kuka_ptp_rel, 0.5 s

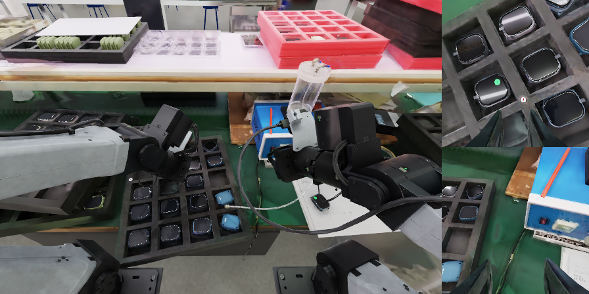R joints 19 38 31 -32 0 1, 240 -148 172, 74 25 -63, 31 -95 -1, 47. L joints -31 73 38 -28 -16 -11, 269 121 84, 52 0 -85, -24 -96 -15, 25. Camera -62 2 516, 69 -2 -72, -1 -100 1

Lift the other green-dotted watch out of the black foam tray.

R: GRIP(46.8)
L: PTP_REL {A1 6.38, A2 8.31, A3 10.61, A4 -10.80, A5 7.49, A6 21.30}
L: GRIP(24.4)
